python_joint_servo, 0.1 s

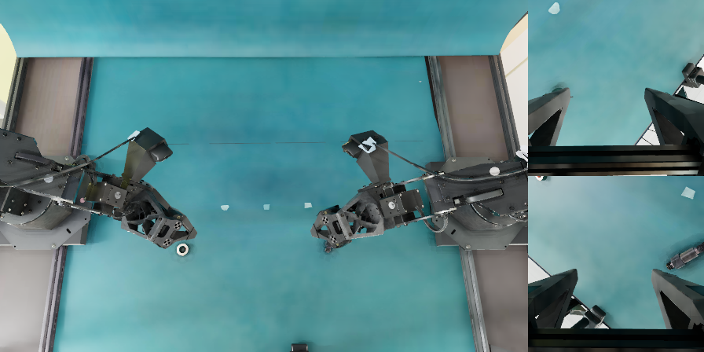R joints 12 -17 40 -6 35 83, -67 -121 174, -6 53 -85, 38 -77 -51, 65. L joints -11 -23 48 0 30 -65, -63 147 165, -11 -56 -82, -56 -65 52, 65. Camera -161 5 808, 27 -1 -96, 0 -100 1
right.servo_j([0.206, -0.302, 0.706, -0.102, 0.603, 1.451])
right.gripper.move(0.065)
left.servo_j([-0.192, -0.402, 0.839, 0.008, 0.525, -1.141])
left.gripper.move(0.065)

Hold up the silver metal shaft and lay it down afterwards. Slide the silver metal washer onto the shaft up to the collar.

right.servo_j([0.260, -0.154, 0.569, -0.123, 0.833, 1.763])
left.servo_j([-0.240, -0.272, 0.721, -0.002, 0.729, -1.379])
